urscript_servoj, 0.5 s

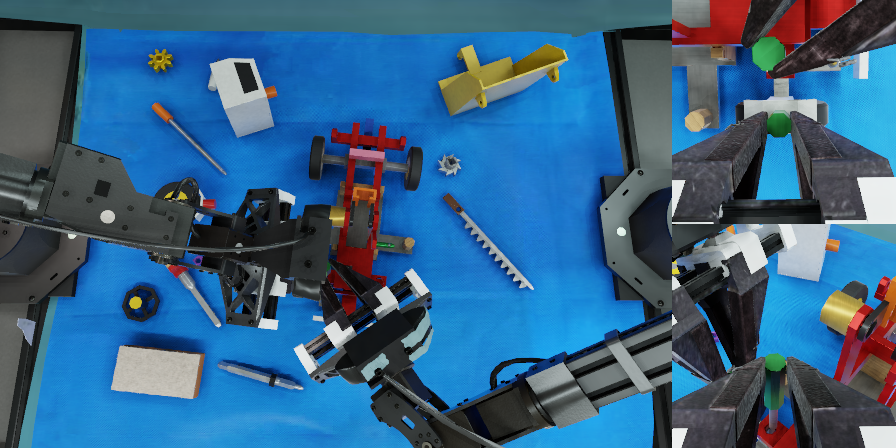R joints 31 31 4 -78 79 122, -68 24 131, 80 53 -29, 56 -83 4, 11. L joints -9 1 32 3 28 -6, -61 60 86, -5 -49 -87, -99 11 -1, 12. Camera -136 20 657, 23 -1 -97, 1 -100 1
servoj([0.5466, 0.5370, 0.0774, -1.3575, 1.3787, 2.1264]) # right
rq_move(212) # right
servoj([-0.1624, 0.0239, 0.5623, 0.0569, 0.4848, -0.0964]) # left
rq_move(205) # left

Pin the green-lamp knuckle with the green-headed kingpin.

servoj([0.5482, 0.5674, 0.0805, -1.3621, 1.3709, 2.1658]) # right
rq_move(255) # right
rq_move(255) # left
